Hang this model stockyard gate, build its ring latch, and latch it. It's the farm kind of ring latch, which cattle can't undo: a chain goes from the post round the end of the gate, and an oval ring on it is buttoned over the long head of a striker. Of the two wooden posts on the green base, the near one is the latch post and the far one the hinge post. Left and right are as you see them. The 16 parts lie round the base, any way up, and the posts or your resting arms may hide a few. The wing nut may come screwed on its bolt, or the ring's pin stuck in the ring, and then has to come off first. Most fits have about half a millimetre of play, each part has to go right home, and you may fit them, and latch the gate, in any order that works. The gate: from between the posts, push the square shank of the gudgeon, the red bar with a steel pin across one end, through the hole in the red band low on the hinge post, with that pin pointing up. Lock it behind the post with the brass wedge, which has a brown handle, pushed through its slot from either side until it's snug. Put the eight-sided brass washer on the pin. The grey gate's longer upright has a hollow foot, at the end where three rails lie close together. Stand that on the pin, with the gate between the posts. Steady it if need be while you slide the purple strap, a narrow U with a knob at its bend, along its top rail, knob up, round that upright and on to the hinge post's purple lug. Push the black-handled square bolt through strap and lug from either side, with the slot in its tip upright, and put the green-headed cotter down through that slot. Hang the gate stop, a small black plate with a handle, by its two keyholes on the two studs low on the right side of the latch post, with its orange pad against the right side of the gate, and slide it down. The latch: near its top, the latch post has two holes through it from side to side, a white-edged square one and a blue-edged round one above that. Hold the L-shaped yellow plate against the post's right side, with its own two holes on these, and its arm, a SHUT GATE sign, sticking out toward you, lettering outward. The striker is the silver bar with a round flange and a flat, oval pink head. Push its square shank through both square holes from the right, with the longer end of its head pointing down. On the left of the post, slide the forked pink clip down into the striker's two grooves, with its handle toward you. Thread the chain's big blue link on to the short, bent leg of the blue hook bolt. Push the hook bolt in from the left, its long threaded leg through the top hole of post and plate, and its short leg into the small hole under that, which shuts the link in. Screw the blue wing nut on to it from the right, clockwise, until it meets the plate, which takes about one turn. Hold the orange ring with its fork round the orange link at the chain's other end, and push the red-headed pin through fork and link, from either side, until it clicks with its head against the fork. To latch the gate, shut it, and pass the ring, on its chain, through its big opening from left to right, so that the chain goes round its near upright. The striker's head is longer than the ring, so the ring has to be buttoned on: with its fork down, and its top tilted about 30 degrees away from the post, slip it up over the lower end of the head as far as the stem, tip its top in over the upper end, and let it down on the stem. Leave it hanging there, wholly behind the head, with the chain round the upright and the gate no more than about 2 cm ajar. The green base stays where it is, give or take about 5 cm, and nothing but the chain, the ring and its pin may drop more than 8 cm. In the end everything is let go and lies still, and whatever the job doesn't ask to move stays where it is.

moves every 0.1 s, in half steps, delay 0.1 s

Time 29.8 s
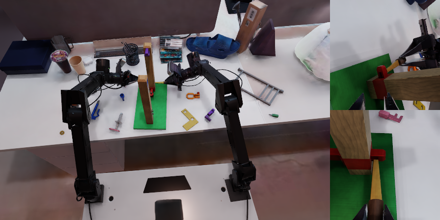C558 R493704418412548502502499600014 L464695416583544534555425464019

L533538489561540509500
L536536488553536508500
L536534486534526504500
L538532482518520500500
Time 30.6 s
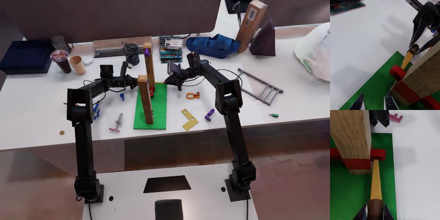C558 R493704418412548502502499600014 L466703419586537536550459423019

L523512476490510495500
L523512476490510495500
L518512482492508495500
L511510489496504498500
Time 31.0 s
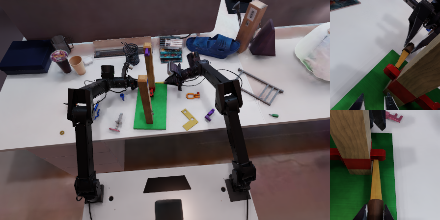C558 R493704418412548502502499600014 L468704417587537532547457423019

L503506494
hold
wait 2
R496500500500498498490
R492500497
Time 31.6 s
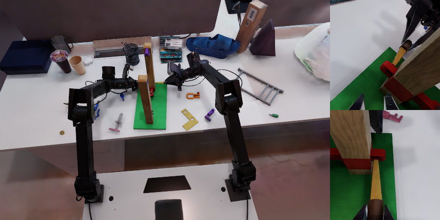C558 R493704418412548502502498600014 L469705416588536531546456423019

R491502493
R493502493
R495498493
R495494493
